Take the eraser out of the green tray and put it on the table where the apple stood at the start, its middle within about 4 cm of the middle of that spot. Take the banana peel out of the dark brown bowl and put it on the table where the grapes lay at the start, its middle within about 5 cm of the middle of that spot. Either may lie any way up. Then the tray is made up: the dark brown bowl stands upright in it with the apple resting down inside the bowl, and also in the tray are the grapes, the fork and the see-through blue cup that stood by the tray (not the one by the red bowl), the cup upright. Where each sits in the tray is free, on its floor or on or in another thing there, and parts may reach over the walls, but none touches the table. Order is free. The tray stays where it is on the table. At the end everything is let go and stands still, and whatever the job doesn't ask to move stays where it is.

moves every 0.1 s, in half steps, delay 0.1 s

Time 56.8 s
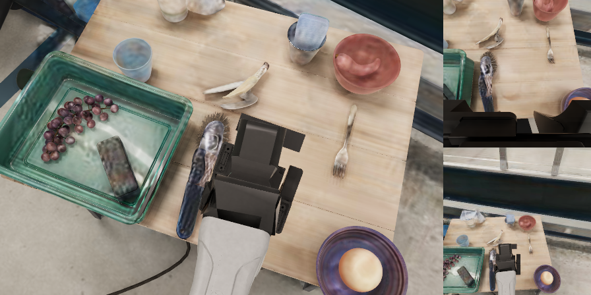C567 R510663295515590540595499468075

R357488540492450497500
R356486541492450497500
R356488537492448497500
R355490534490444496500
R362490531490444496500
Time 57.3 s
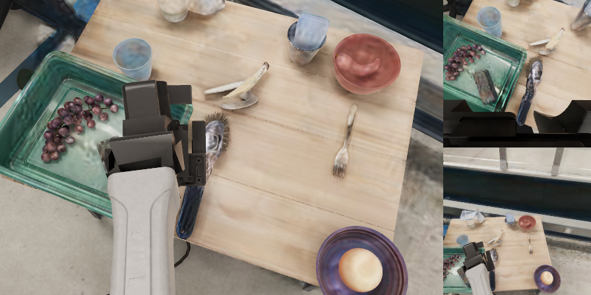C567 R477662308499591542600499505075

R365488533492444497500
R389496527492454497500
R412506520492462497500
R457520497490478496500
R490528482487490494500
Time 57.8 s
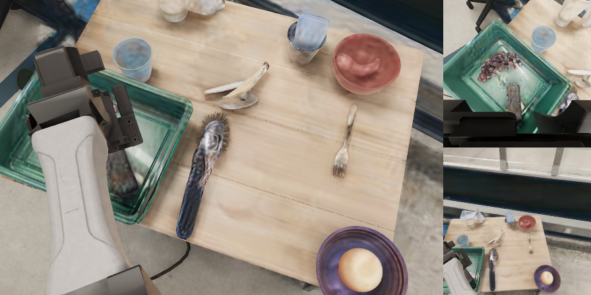C567 R452662319487590541594498534075

R507518474489496495500
R509512475490496496500
R509508475490498496500
R509508475490498496500
R509508475490498496500
R508508477490498496500
R508508477490498496500
R508508477490498496500
R508508477490498496500
R508508477490498496500
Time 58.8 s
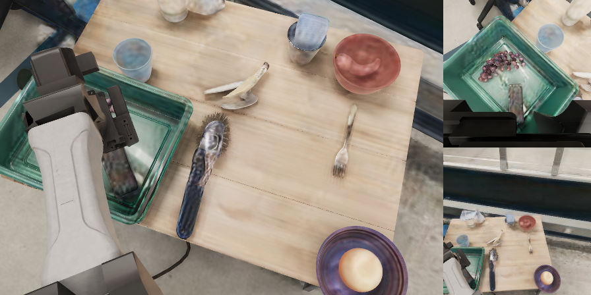C567 R450665320487591539593498537075

R508508479492498497500
R505506484494498498500
R504504490
R500498496
hold
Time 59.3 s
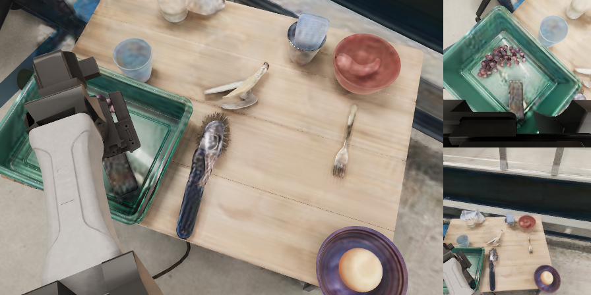C567 R451666317488593535593498537075

hold
R493518512503498502500
R486538526506498502500
R482564532503496502500
R478582538503496502500
R482580529502496501500
R486570519500496500500
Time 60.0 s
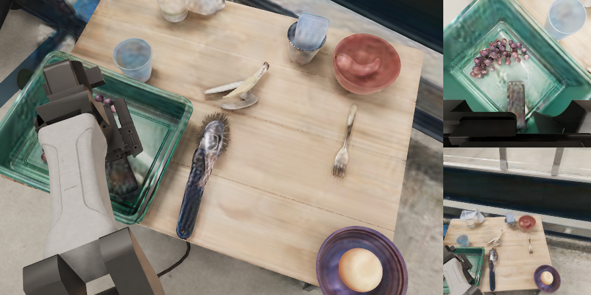C567 R450677318489595531592498539075

R489550514500498500500
R490540512500498500500
R488534511500498500500
R488532511
R489522514
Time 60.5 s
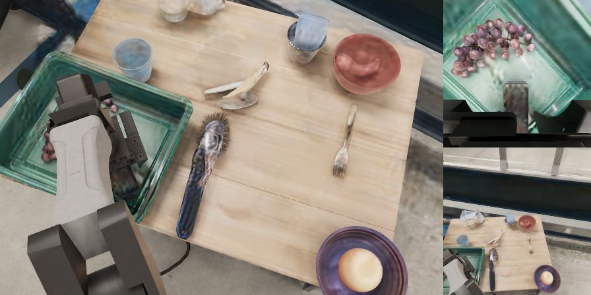C567 R451687317492597525592498539075

R488510516506498502500
R487502518508498503460
R487502518508498503460
R487500518508498503460
R488500516508500503460
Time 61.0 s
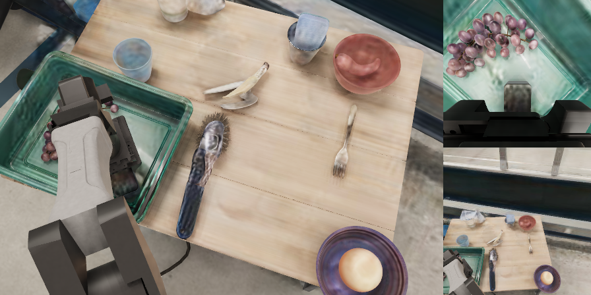C567 R451689317492597523592498540045

R489502517508500503460
R489502517508500503460
R494514506502500501490
R500528493495500497490
R500528493
R499526494
R499526494
R499526494
R499526494
R499526494
R499526494
R499526494
R502478489498500499490
R506428487502500501490
R508384484506500502490
R508342484511500505490
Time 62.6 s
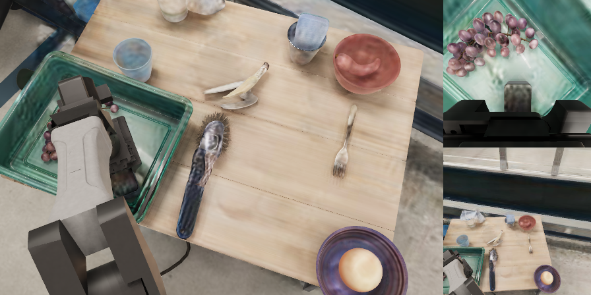C567 R451688315493598521592498540045

R522306507525506509490
R536290525537512512490
R583326529540524511490
R628372526537536509490
R666430515527542505490
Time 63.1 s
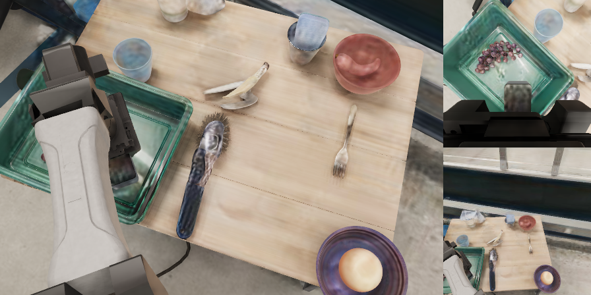C567 R458661316490594533594498534045

R676474507521544501490
R673496507519544500490
R668494514523542498490
R670488520527542498490
R674484524531542496490
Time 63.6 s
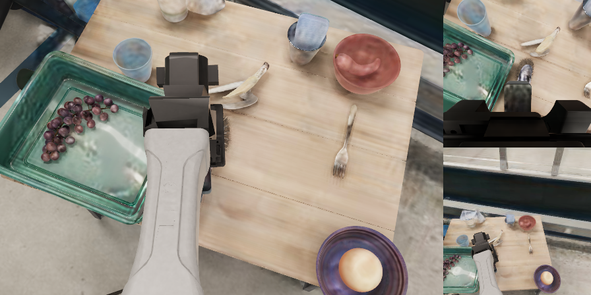C567 R495663312502594534600497501045

R658506527527538495490
R643530529522534495490
R586558526513520499490
R543586522502508501490
R510588511493500503490
